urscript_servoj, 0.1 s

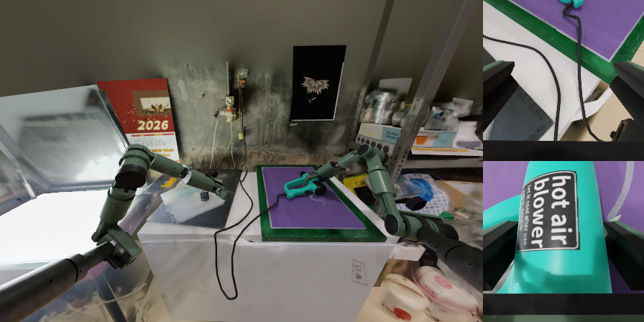R joints 158 -64 -68 -44 27 90 -14, 896 -418 84, 54 33 -77, 15 -94 -30, 67. L joints 23 87 -64 -111 -44 100 -24, 612 59 210, 45 -63 -63, -82 -58 0, 74. Torso joints 541. Base. Camera 92 0 555, 92 0 -39, 0 -100 0
servoj([2.7655, -1.1199, -1.1933, -0.7766, 0.4796, 1.5665, -0.2410]) # right
rq_move(28) # right
servoj([0.4095, 1.5102, -1.1214, -1.9337, -0.7655, 1.7447, -0.4168]) # left
rq_move(4) # left
set_torso([0.541])
set_base([0.000, 0.000, 0.0000])

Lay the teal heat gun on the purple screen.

servoj([2.7602, -1.1213, -1.1919, -0.7759, 0.4823, 1.5609, -0.2431]) # right
rq_move(165) # right
rq_move(0) # left
set_base([0.000, 0.000, -0.0004])
